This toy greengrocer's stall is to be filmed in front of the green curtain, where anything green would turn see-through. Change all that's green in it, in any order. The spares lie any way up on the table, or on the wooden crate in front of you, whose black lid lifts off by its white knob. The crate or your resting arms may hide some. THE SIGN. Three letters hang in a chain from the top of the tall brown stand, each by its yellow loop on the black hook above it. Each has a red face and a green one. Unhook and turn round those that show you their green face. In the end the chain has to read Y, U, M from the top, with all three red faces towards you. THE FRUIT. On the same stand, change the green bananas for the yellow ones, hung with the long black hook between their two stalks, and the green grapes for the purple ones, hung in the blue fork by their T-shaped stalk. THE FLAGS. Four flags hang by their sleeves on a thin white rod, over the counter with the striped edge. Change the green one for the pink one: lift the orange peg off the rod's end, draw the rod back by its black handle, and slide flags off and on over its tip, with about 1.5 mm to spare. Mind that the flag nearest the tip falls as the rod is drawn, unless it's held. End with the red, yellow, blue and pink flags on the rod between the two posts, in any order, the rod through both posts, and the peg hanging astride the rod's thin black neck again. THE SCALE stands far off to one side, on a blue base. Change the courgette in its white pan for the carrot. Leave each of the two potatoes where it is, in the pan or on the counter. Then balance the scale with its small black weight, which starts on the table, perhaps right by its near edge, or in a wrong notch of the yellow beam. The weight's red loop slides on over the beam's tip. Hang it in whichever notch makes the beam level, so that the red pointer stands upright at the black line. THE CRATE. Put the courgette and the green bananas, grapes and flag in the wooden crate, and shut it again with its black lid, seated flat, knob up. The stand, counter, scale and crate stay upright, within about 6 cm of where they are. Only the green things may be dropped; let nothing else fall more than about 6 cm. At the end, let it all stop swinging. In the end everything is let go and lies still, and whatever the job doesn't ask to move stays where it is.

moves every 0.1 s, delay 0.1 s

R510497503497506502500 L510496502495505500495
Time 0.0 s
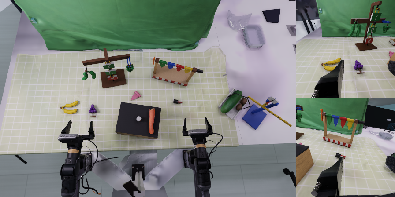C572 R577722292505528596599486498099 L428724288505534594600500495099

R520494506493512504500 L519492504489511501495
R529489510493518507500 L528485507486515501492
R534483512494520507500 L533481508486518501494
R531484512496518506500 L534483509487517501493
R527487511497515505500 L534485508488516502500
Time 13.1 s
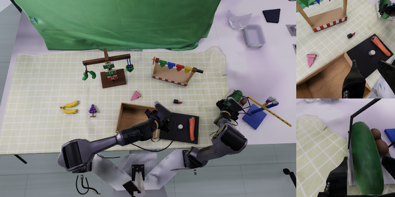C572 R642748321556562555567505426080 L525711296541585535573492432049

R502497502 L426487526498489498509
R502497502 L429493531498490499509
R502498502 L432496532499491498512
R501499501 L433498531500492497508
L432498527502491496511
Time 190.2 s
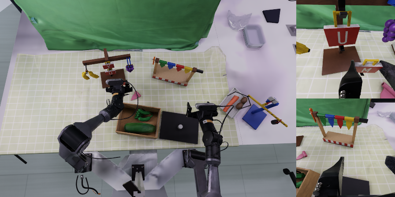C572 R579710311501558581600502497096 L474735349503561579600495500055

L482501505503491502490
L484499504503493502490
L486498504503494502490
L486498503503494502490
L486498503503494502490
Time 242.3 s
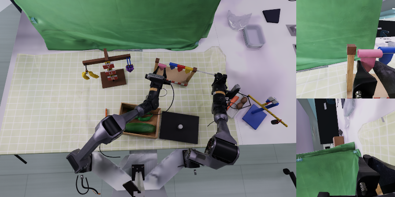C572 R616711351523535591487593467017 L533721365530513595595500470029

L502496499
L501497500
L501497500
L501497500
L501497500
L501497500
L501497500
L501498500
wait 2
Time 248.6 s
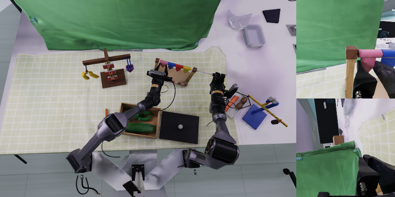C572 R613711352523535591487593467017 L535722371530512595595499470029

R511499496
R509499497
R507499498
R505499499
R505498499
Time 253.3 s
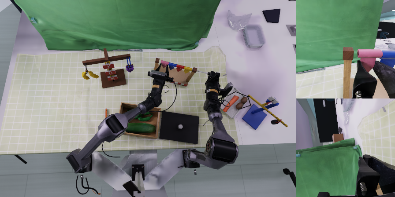C572 R606712354522536591486593467017 L536721369530512595595499470029

R494498505 L504501499
R496498504 L504501499
R498498504 L504501499
R498498504 L503501499
R498498503 L503501499
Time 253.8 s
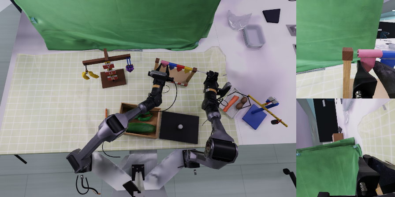C572 R605712354522536591486593467017 L537721370529512595596499471029

R499498503 L502501499
R499499503
R499499503
R499499502
hold
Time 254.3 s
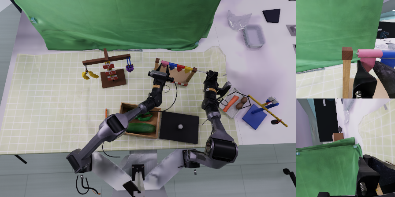C572 R605712355522536591487593467017 L537721370529512595596499471029

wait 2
R497500501
R495500502
R494500502
R492500502
R492500502 L502500499
R492500502 L502500499
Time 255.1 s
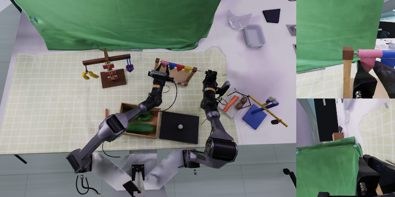C572 R603712355522536591487593467017 L536721370529512595596499471029

R492500502 L501499499
R493500502 L499499500
R495500501
R496500501
R497500501
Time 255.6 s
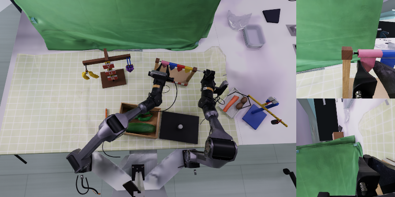C572 R601712356522536591487593467017 L537721370530513595595499470029

R498500500
hold
hold
hold
hold
hold
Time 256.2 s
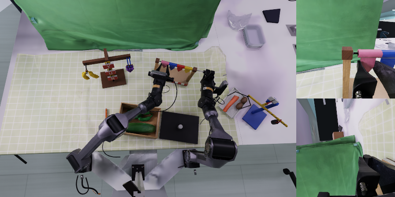C572 R600712356522535591487593467017 L537721370530513595595499470029

hold
hold
L500497499500500500514
L500495499500500500513
L496494490501500499508
R502500499 L488494484
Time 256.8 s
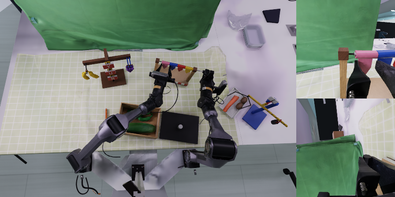C572 R599712356521535591487593467017 L538720368531512594595499469041

R503500499 L488492481500500498500
R503500499 L488490485501501497500
R503500499 L491478493501504494500
R503500499 L490466501502506491500
R502500499 L490473507501504492500
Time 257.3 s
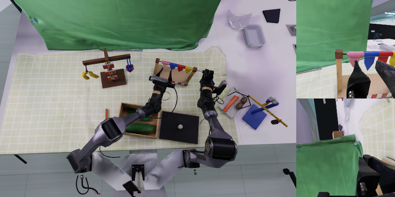C572 R599712356521535591487593467017 L539714359538510592593497462041

L490472506501506493500
L490472504500508494500
L491467502500510493500
R497500501 L489463498499512494500
R494500502 L487463495498513495500
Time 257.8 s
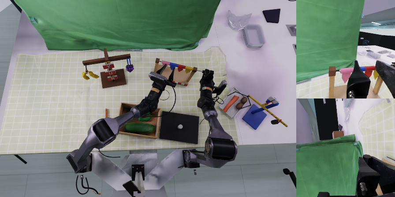C572 R599712356521535591487593467017 L540700356552502585585490448041

R493500503 L487467495497512496500
R491500504 L482470493495511498500
R489500504 L476473490494511500500
R489500505 L473474488493511502500
R492500504 L478484496495507501500
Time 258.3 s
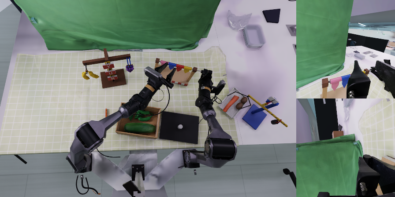C572 R597712357522536591487593467017 L537682347571503570570485430041

R492500504 L472490498494503503500
R491500505 L464494497492501505500
R489500505 L458492493491501507500
R491500504 L467493498493499504500
R491500504 L463496503494496504500
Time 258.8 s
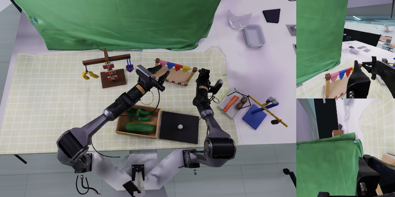C572 R594712357522536591487593467017 L528676341575512565566485426041

R490499505 L457500505493493505500
R489500505 L451500503492492506500
R492500505 L462500505494493504500
R495499504 L461501507495491504500
R496499503 L456503509495489504500
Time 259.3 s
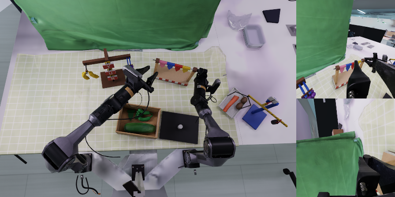C572 R592712358522536591487593466017 L515673338571521567571486431041

R497499502 L462503509495490503500
R497499502 L459503511495488503500
R497499502 L454505511495486503500
R498499502 L450512514493483504500
R498499502 L449518517492482505500
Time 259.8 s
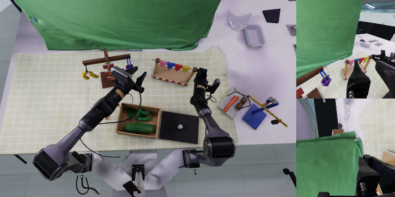C572 R591712358522536591487593466017 L501672337561528574579488440041

R498499502 L452520518492482505500
R498499502 L457527520490484505500
R498499501 L461533521488484505500
L466534521488486506500
L468539520486486506500
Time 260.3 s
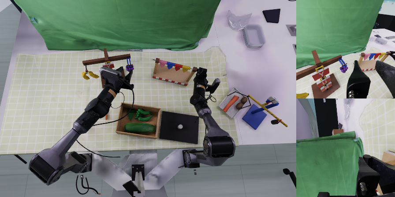C572 R591712359522535591487593467017 L485679340542540581590490458041

L470545519485487506500
L473542517485488505500
L473543513484488505500
L472546511483488506500
L474540509485489505500
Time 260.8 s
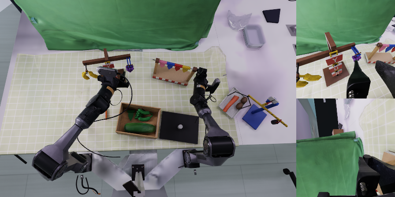C572 R591712359522535591487593467017 L477693343527557577596493472041

L473541507484490505500
L472542504483490505500
L476538503485491504500
L476539500484491504500
L474541498482490504500
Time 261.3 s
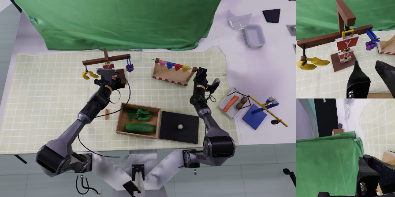C572 R591712359522535591487593467017 L469706343514573567598496483041

L477537497484491503500
L476538494482491503500
L476540491481491503500
L479534493483493503500
L480534489482493502505
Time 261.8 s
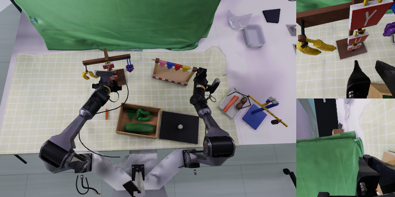C572 R591712359522535591487593467017 L462718339504586550600500491041

L479536485480493502505
L483529489484493501500
L484530485482493501500
L483533481479493501500
L482535475475493500500
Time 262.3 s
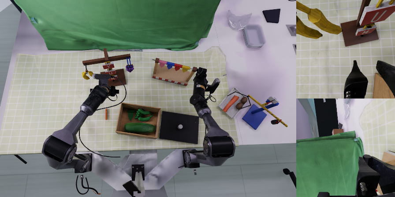C572 R591712359522535591487593467017 L457729333498595530600503496046

L484533474475493499500
L489523481482494499500
L492518483484495498500
L493516485485495498500
L493515484486495497500
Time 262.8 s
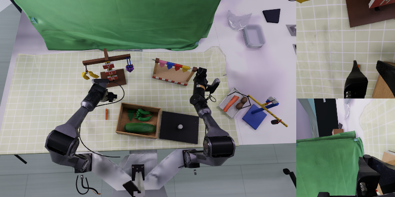C572 R591712359522535591487593467016 L454738324497600505600503499046

L493514486487495498500
L495510491490496498500
L495510491491496498500
L496508492492496497500
L496508492491496497500
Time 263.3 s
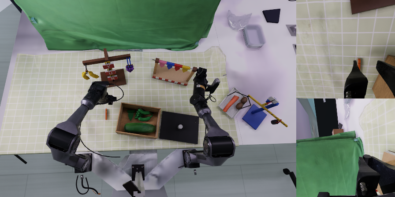C572 R591712359522535591487593467016 L453740320498600494600502500046

L496508491490496497500
L496508490490496498500
L496506493492495498500
L497505496495496498500
L497504499496496498500
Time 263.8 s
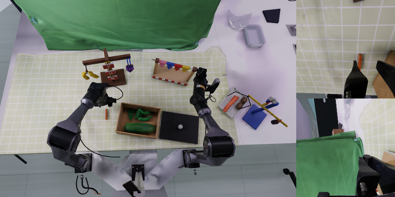C572 R591712359522535591487593467016 L453742316499599485600501500046

L497504500497496498500
L497504500497496498500
L497504500497496498500
L498503500498497498500
hold
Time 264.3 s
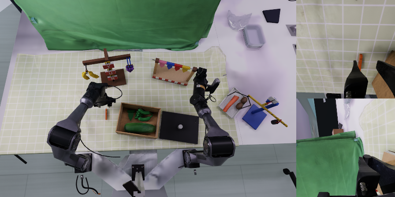C572 R591712359522535591487593467017 L452743316501599483600500503046

hold
hold
hold
hold
L502513498499500500476
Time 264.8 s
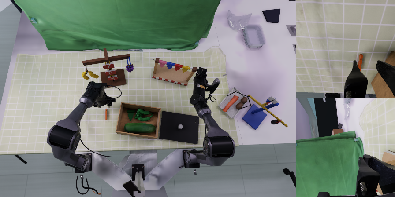C572 R591712359522535591487593467017 L452743316502598483600499504046

L504526496499500500476
L503533495499500500488
L503533497
L503525498
L503518499502500499500
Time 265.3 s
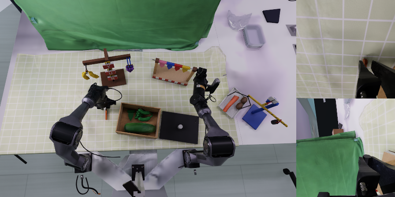C572 R591712359522535591487593467017 L452752315502598480600499504022

L503510499
L503506499
L503504499
L502503499
L502503498
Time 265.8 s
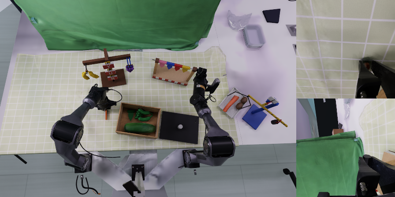C572 R591712359522535591487593467017 L452755315502598482600498505022

L502502498
L502502499
hold
hold
hold
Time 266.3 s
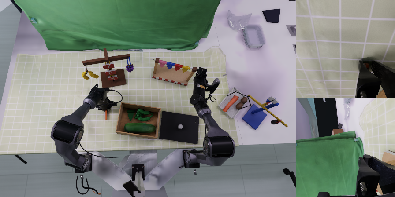C572 R591712359522535591487593467017 L453756315502598482600498504022

hold
L500500500500500500478
L500500500500500500478
L500500500500500500492
L500500500500500500494
